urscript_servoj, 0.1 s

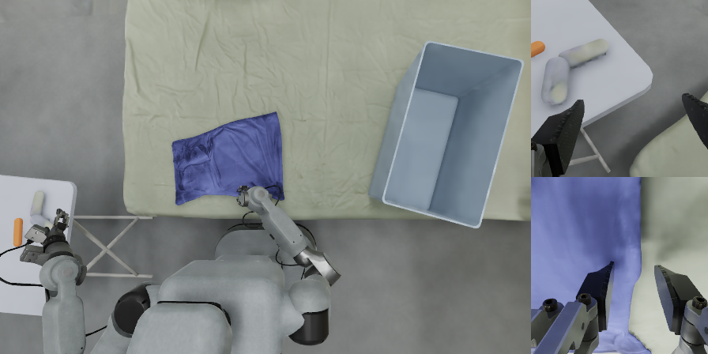R joints -63 80 -9 95 131 34 65, 270 95 484, 1 47 -88, -100 1 0, 34. L joints 150 -54 -111 -134 -110 21 -48, 196 669 892, 43 64 -63, 83 -56 -1, 73. Camera 296 -189 1820, 4 11 -99, 0 -99 -11
servoj([-1.1040, 1.3951, -0.1584, 1.6636, 2.2817, 0.5971, 1.1399]) # right
rq_move(168) # right
servoj([2.6168, -0.9461, -1.9360, -2.3351, -1.9283, 0.3590, -0.8395]) # left
rq_move(69) # left

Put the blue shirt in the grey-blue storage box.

servoj([-1.1064, 1.3977, -0.1612, 1.6498, 2.2825, 0.5845, 1.1284]) # right
rq_move(255) # right
rq_move(68) # left
